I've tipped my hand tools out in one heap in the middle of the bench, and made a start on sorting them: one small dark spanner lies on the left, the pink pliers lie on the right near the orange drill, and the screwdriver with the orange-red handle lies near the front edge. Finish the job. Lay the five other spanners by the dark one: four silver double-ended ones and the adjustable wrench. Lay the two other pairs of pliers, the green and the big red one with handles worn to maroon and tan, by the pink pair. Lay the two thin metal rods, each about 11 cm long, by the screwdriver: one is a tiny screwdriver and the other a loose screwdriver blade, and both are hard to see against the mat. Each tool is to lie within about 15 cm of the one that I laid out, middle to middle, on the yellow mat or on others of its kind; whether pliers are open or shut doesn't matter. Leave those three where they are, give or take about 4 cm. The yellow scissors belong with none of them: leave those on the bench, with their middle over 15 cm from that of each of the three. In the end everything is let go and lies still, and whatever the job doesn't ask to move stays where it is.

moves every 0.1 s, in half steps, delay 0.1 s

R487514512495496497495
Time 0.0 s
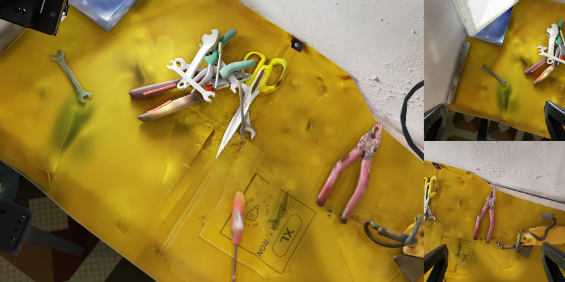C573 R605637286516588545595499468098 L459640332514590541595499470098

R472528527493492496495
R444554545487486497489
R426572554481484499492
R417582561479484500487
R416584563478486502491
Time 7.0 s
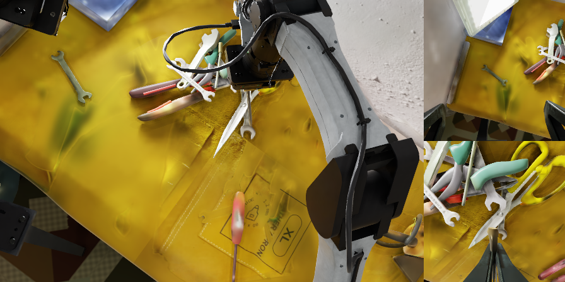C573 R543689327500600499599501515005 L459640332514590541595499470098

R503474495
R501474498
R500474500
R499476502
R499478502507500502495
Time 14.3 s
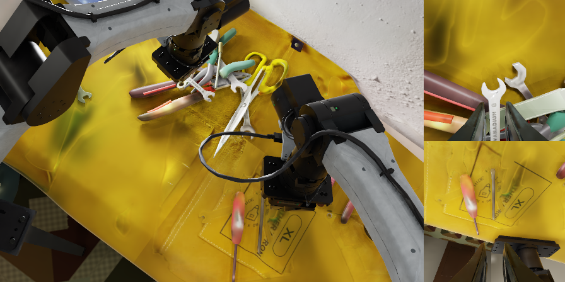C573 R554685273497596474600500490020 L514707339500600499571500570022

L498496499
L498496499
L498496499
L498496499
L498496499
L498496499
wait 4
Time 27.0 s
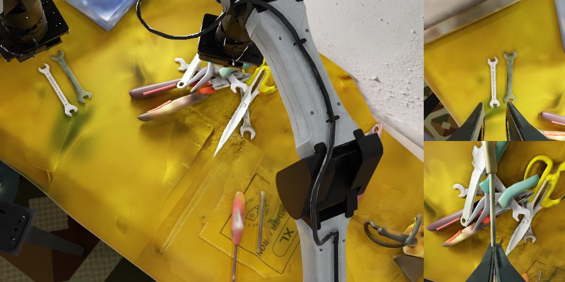C573 R530683335498600507599503485003 L453685336493599511584500555023

R506512490493500498498
R506512492495500497498
R504512493
R503510495
hold
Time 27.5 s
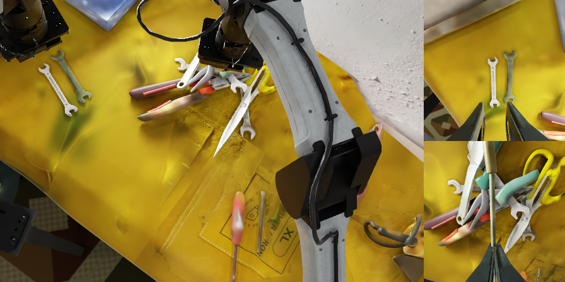C573 R531685333499600504599501485003 L453685336493599511584500555023

R499496504
R499496504
R499496504
R501496504
R501496502
R501496502
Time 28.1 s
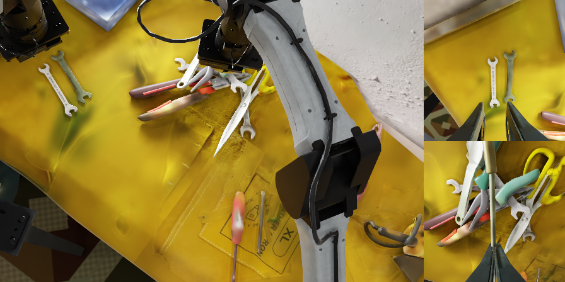C573 R531685333499600504599501485003 L453685336493599511584500555023

R501496502
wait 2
R496498487507500502498
R490500472514500504498
R493500423516498504498
R488482399523498506498
R488474385523498508498
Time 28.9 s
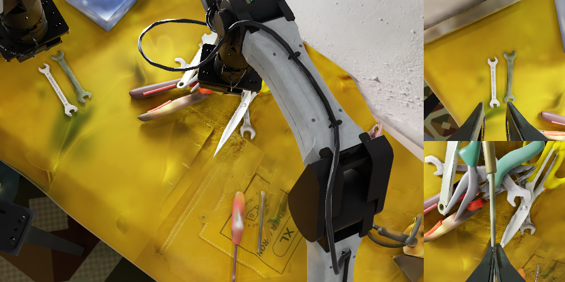C573 R532691322502600500599498487003 L453685336493599511584500555023

R491478386523500508498
R494494383518502505498 L530500504500512500500
R498504376513504503498 L558502508502524499500
R500506373511504503498 L598504516500542500505
R502506373511504503498 L623506517499554498505
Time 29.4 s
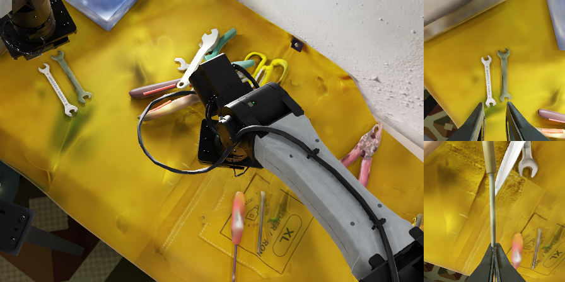C573 R532690295502600506600499490003 L456685337493599511586500552023

R502506375513506503498 L635508520498560499505
R498508376514506504498 L635508516498562499500
R491526403512508507498 L635508514496564499505
R488544429511510509498 L634508510494566500500
R493570467508512508498 L629508507492566502505
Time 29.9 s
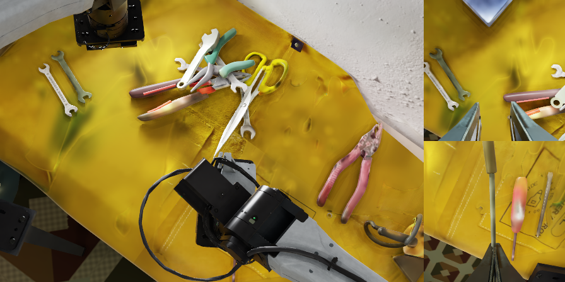C573 R532694265500599512600500495003 L486686342499599513599499512031

R493584490508512506498 L625512502490568503500
R495570504505510505498 L620512499489568505500
R494556508505506503498 L618512500489568505500
R498540507502504501498 L602512502495558504500
R504534501 L584510501496548501500
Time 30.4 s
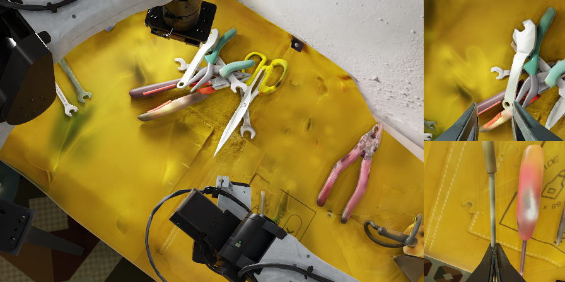C573 R532708261501599512600501490003 L515687348506599512596498471035

R506524498 L542510492495530504500
R506514498 L515506487495518504500
R502506501 L497508482493510506500
R504506501 L495508483493506504500
R506506498 L499506488495504504500
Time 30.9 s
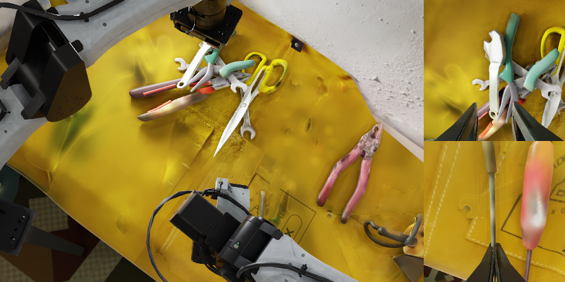C573 R532711261500599513599502490003 L523688348507599511590498456035

R506506498 L501506489
R508504498 L502506491
R506504498 L501508496
R504502499 L501506496
L501506498
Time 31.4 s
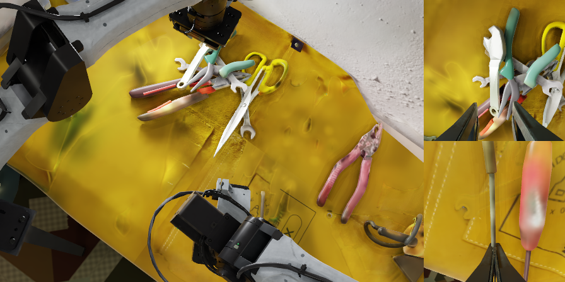C573 R532711260500599513599501489003 L522688348507599510589498455035

hold
hold
hold
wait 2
R500500500499500498516 L511516503496502487500
R500500500499500498516 L522534504491504476500
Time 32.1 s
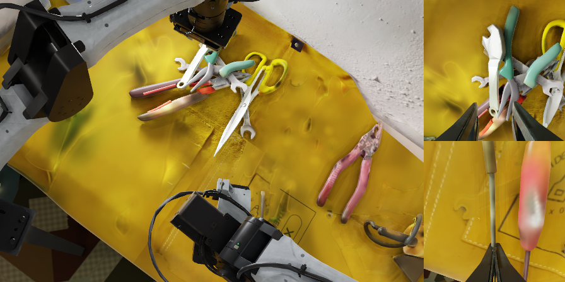C573 R533712260501599513599501489004 L522689347507599509589498454035

R510478493496500493512 L513556501486504471491
R520458484493498490500 L507544509486504465491
R518420484493498491500 L505520517496502470494
R512390490495498495500 L511504524506500476500
R505376496498498499500 L518494518509502481500
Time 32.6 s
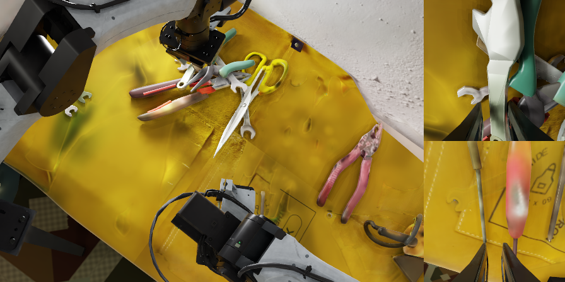C573 R535706259505599510599497489017 L520707345512599494588487454027

R505378495498500499500 L513490511508502485500
R503404495500498500500 L512486507507500488500
R499424498501498502500 L510486506506500490500
R501454498 L507480504506500492500
R503472497 L508480506506500492500
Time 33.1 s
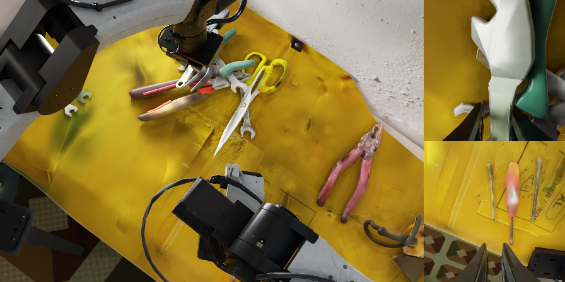C573 R532688261502599513599500489017 L521711345515599495587485454027

R503484497 L508480506506500492500
R501484498 L508480506504500493500
R500484500 L506480507504500493500
R498484501 L506480507506500492500
R496486501 L508480506504500493500
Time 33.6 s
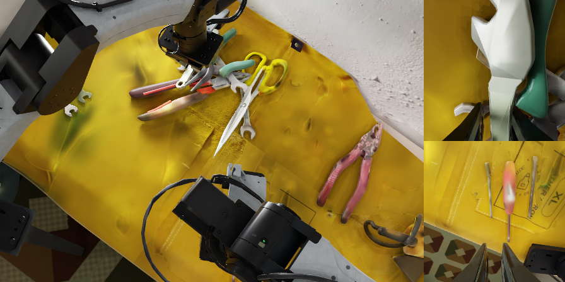C573 R533686260503599512599498489017 L521711345515599495587485454027

R496490501 L508480506504500493500
R498496501 L505482505
L502484501
L498488499
L495498497
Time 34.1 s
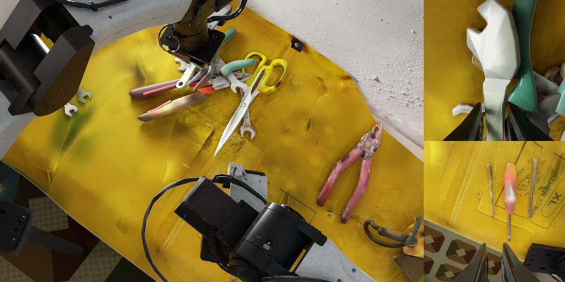C573 R533684261502599513599500490017 L522709346519598498587482453027

L495504495
L495508495
L495506497
L495506497
L495506497
L497504497
L498504499
hold
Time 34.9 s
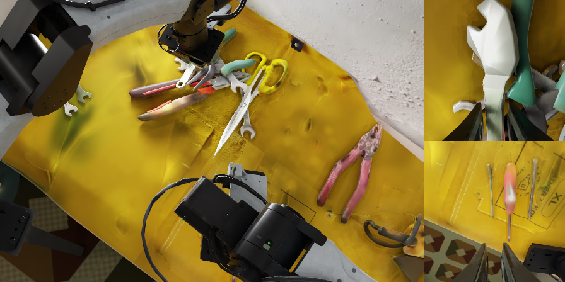C573 R533684261502599512599500490017 L522709346519598497587482453027

hold
hold
L500502500500500500473
L500502500500500500473
L500502500500500500483
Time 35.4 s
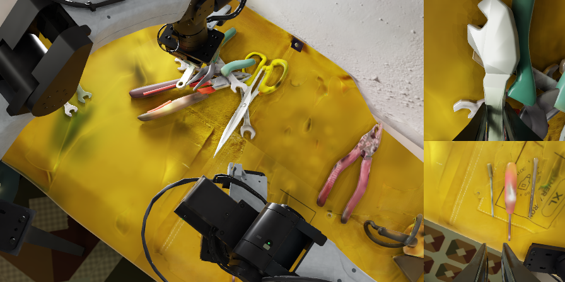C573 R533684261501599512599500490017 L522709346518598497587482453017

L500502500500500500483
L500502500500500500483
L495486495499500502490
L489470491495500505490
L485446490495500505490
L481424491495500505490
L483398499
L484378500
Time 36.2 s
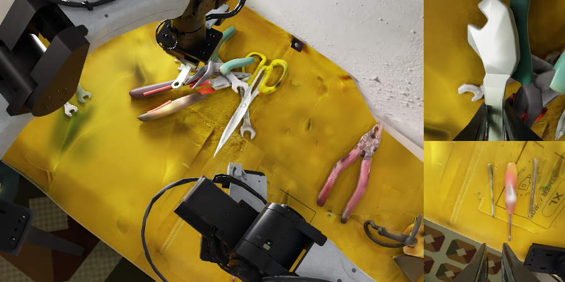C573 R533684261501599512599500490017 L519706344514599494587485454017

L491378511506500492490
L495386518509498489490
L496418514508498492490
L496444509507498494490
L495464505503500495490
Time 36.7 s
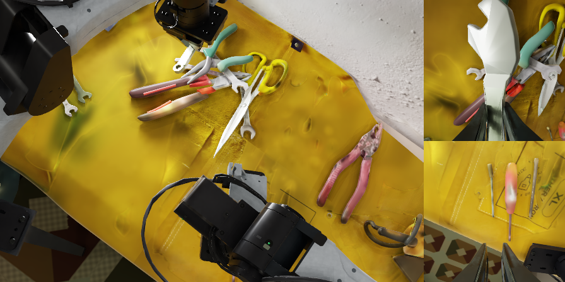C573 R533684261501599512599500490017 L519689345516599496587484453017

L498468507505500495490
L502468508507498494490
L505466511506498492490
L503468512506498492490
L503472510506498492490
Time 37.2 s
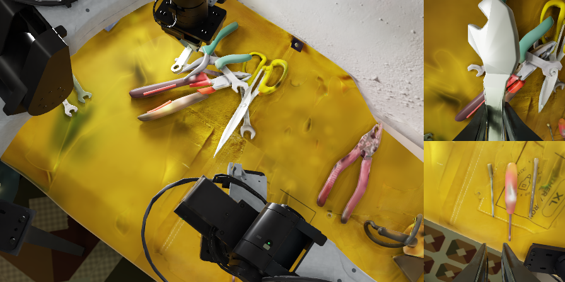C573 R533684261501599512599500490017 L518689345515599495587484453017

L502482506
L502496501
L504508499
L504512499
L504512499
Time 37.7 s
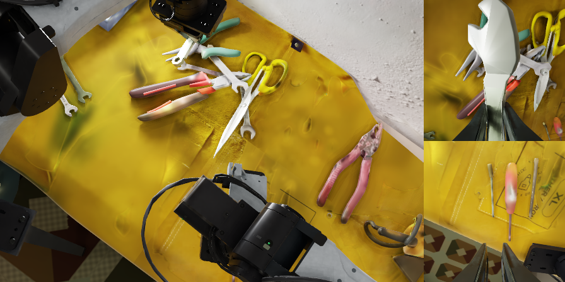C573 R533684261501599512599500490017 L518684346519598498587482453017

L501512498
L501512498
L499512498
L499512496
L499512496
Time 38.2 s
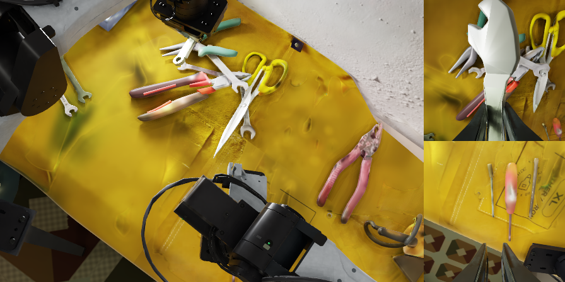C573 R533684261501599512599500490017 L519683346520598499586482453017

L499510496
L499506498
L500506500
L500506500
L500506500
L500506500
L500506500
L500506500
L500506500
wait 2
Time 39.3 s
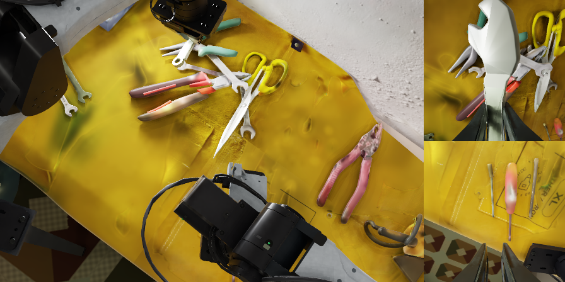C573 R533684261501599512599500490017 L518685346519598498587482453017

hold
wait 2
L479500498504488501490
L458504497508476500490
R497500526498486501505 L414500481509456504490
R491502550495474504505 L388472480515442500490
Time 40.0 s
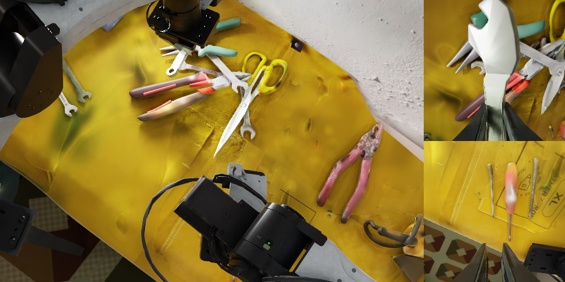C573 R533684261501599512599500490017 L516691344515599495588484456017

R490506590492450500511 L372454482520432498490
R489512609489430497508 L368458483521428500490
R492514621486416496512 L367474477516428506490
R492514621484406496508 L365490472513428509490
R492514621484402496513 L362496466511426511490
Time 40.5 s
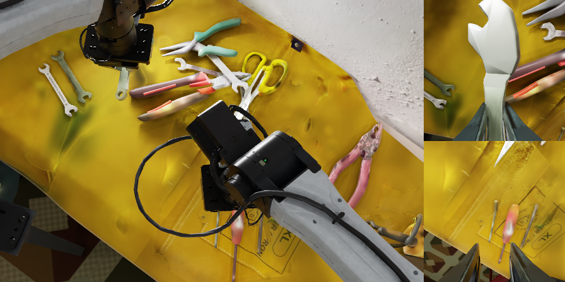C573 R532685282500600507599499516034 L487691332508600500600492495017

R494514618482402497509 L357496465511426511490
R494516620491398496512 L360494469513426511490
R494516620499396496508 L363496472513424511490
R494516618508392498512 L394518484514438506490
R490516619515390500509 L420538498516454504490
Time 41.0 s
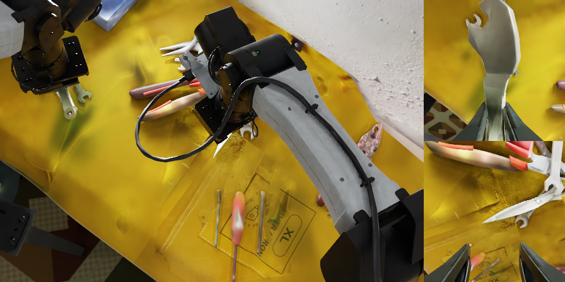C573 R531686311499600507576496565054 L460694323501600504592498539017

R492520619519388501513 L455564504513472503490
R491524621519388501508 L477576513513484503490
R488526620519388501512 L489562513511492503490
R486526620519390503508 L489550513509494504490
R486526599517404501508 L489534511507496504490
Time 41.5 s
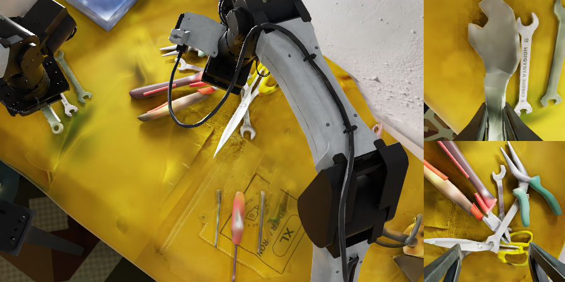C573 R531687335493598517529486594071 L453707320499600505586499551017

R489524578512420499500 L485528504504496507490
R489522534504446499500 L484522502502496508490
R491524505498466499500 L484520502502496508490
R491526484492480500500 L483516505504496507490
R491526484490488501500 L483514505504496507490
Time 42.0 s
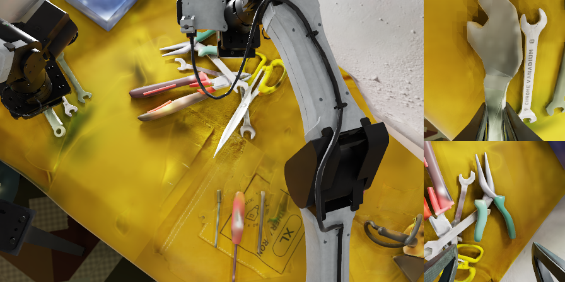C573 R531687352485596526489473596078 L453710320499600505586498552017

R491524484490492503500 L483514505504496507490
R491524484490494503500 L483512505504496507490
R492524488490494503500 L483512505504496507490
R495520491492496502500 L483512505504496507490
R496514495 L483512505504496507490
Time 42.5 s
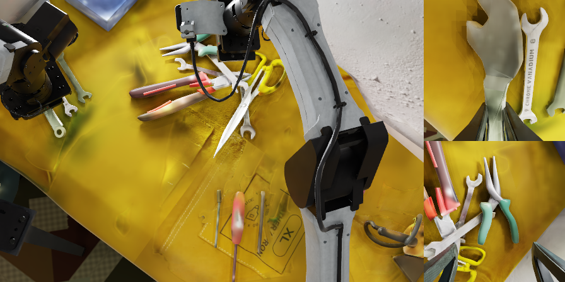C573 R530689351484596522485475596078 L453711320499600505585498552017

R498508499 L483512505504498507490
L483512505504498507490
L483512505504498507490
L483510505504498507490
L483510505502496508490
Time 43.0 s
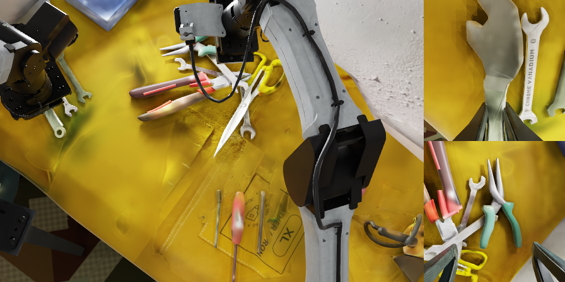C573 R530690351483596521484477596078 L453711320499600505585498552017

L483510505502496508490
L483510505504498507490
L483510505504498507490
L483510505502498508490
L483508505502498508490
L483508505502496508490
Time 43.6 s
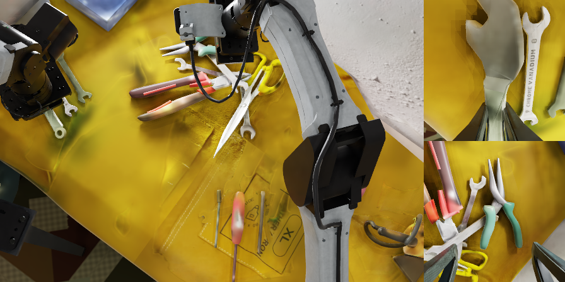C573 R530690351483596521484477596078 L453711320499600505585498552017

L483506505502496508490
L483506505504496507490
L483506505504498507490
L483506505504498507490
L483506505504498507490
L483506505502496508490
R507508504498510501490 L483506505502496508516
R512518507497518503490 L483506505504498507516
R525532508491532507475 L476484494499498511514
R537546506488542510480 L476456475491500511500
R542558503484548511472 L482416474488500510500
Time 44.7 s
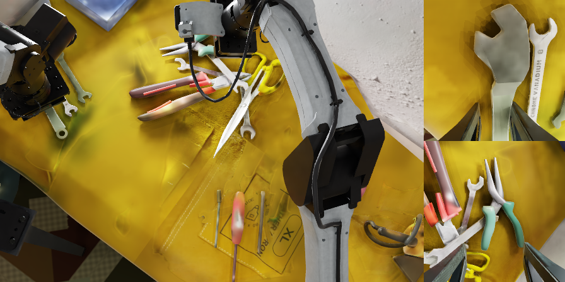C573 R530692351483596520491478597055 L451712321497600506585500553031

R545558504482550511482 L485384477490500507500
R531552508486540508486 L492368488495500504500
R516556506487530506495 L494370485496500501500
R505558503488518503500 L494394487498500501500
R497552503492510502500 L497416490500500500500
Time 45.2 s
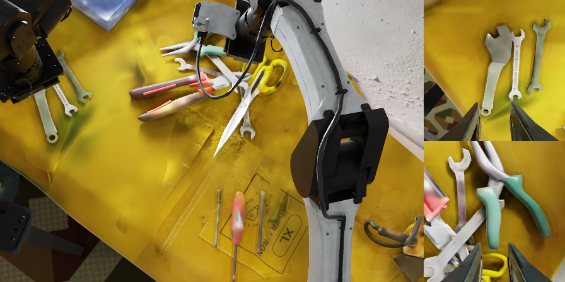C573 R538703351484598514516489598029 L451693322496600507585500553031

R493538506497506503500 L495446489
R492528508499504502500 L494466487
R493516506 L496476485
R493508504 L497478488
R492502502 L500478492
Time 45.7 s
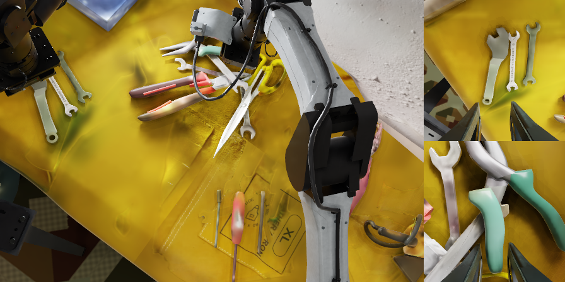C573 R538710352485598511519492598029 L451687322495600506585501553031

R493500504 L500478492
R494500502 L500480494
R494500502 L501486496
R494500502 L501494496
R496500499
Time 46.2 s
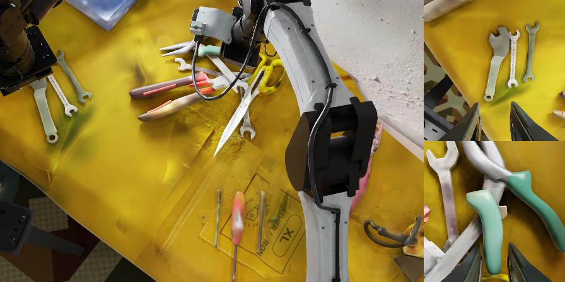C573 R538710353484598512520491598029 L450684321495600507585500553031

hold
hold
hold
R499500498498500501472
R499500498498500501472
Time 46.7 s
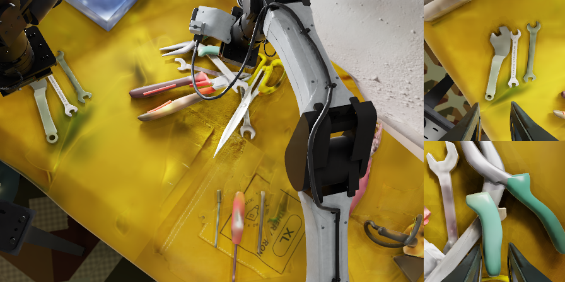C573 R537710353484598512520491598022 L450684321495600507585501553031

R499500498500500500484
R499500498500500500484
R499500498498500501484
R502484493496500499490
R503466487494500500490
R506440486498500501490
R509416489504500501490
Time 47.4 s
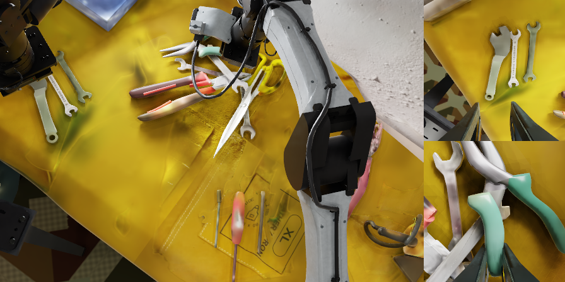C573 R538709351484598509520494598016 L450684321495600507585500553031

R514388492511500503490
R517352495518500505490
R518334505527500507490
R516332514531498508490
R512370513527498507490
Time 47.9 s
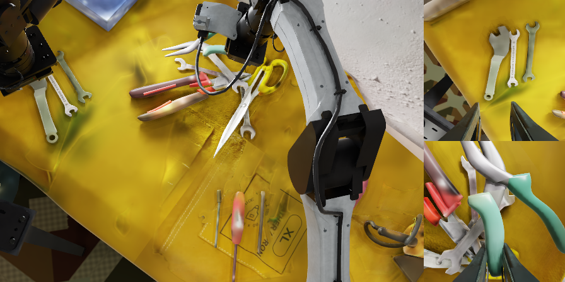C573 R538698348484598509520494598016 L451684321496600507585500553031

R513412509518498503490
R511444503511498503490
R509454504511498501490
R508456508511500503490
R509456510513500503490
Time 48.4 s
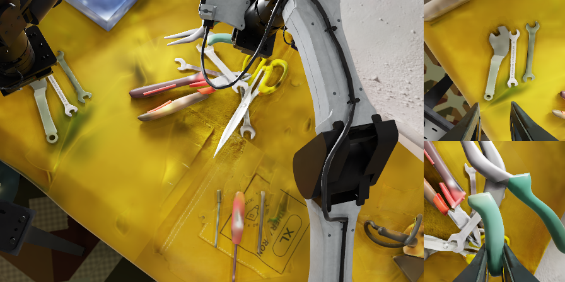C573 R539689348483598513520491598016 L451684321496600507585500553031

R509458510513500503490
R507460509511500503490
R502472506509498502490
R497492505
R497506503
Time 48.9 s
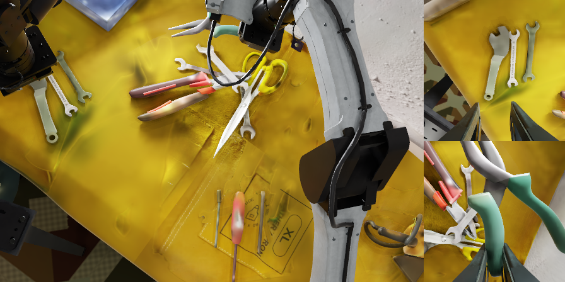C573 R540683349482597518520485597016 L451684321496600507585500553031

R497508503
R499510502
R499508502
R499508502
R498508501
R500508500
R501508502
R501508502
R510512491495520497490
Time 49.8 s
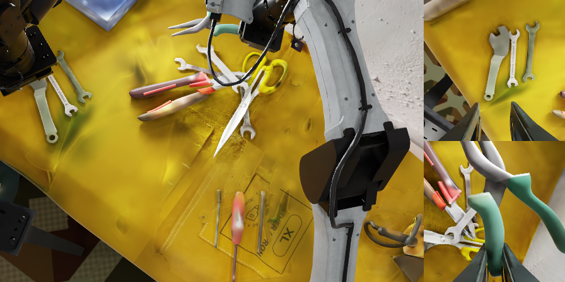C573 R540682349482596519519484597016 L451684321496600507585500553031

R521516479490538494490
R535522455481566493490
R547502437481588491490
R553480429483602490490
R553468429487608489490
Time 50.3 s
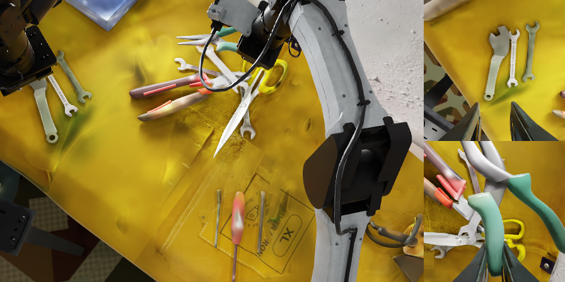C573 R543691343488599510541496591016 L451684321496600507585500553031

R554476433487612489490
R553490431482614488490
R556498434489614484490
R563498436496614480490
R565492434510614470490 L530502510501500496500
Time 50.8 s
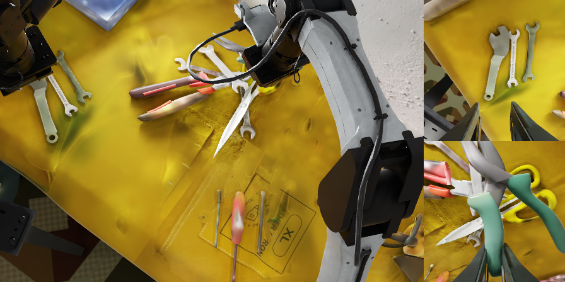C573 R551691330497600502590502544016 L451684321496600507585500553031

R563484443521612463490 L559504519502500493500
R563484443527612457490 L600506532501498489500
R560488439529610454490 L630504547504496486500
R558492434526608453490 L644502553506492484500
R561494429526608453490 L645502551506492484500
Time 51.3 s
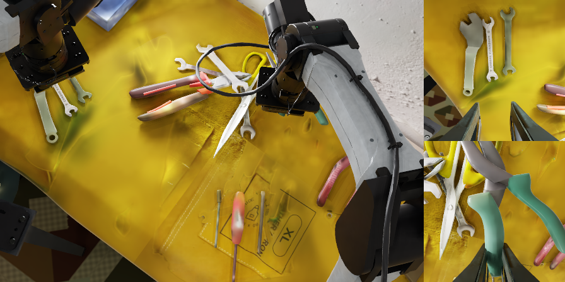C573 R559693317517599502597484480016 L465686324499600506586498551031

R558496440528610453490 L642502547503490487500
R556496447530610452490 L642502545503490487500
R547514460527588461490 L641504543501490487500
R544534463522566469490 L636508541501490489500
R540560466511542474490 L633510537499492490500
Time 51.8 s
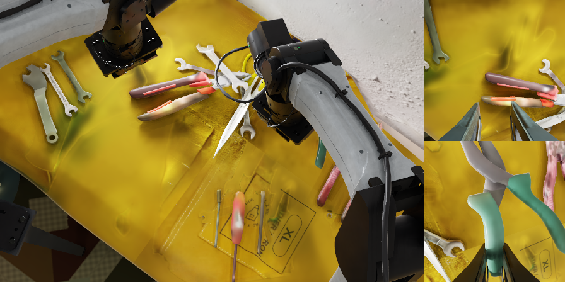C573 R564696309533594498564476427016 L494687333506600508585491553031

R533570478509524479490 L630512534498492492500
R530558487505512480490 L627512531496492495500
R529550486500506479490 L625514529496494495500
R532536481496502478490 L605514526496494495500
R533530476493500477490 L585514522498496494500
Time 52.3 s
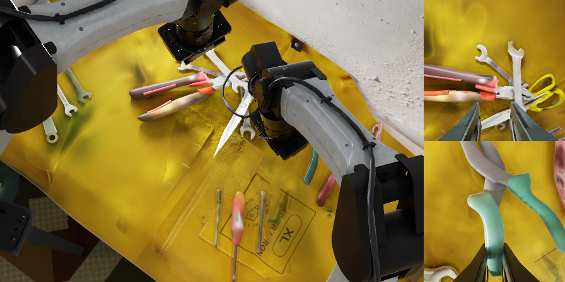C573 R565708306534594497552478417016 L522688342514598510582483554031

R533518476492500477490 L543512511
R533512476492500477490 L515510500
R533504476494500479490 L498510494495498505500
R533500476494500479490 L501510496
R532500474492500479490 L504510499
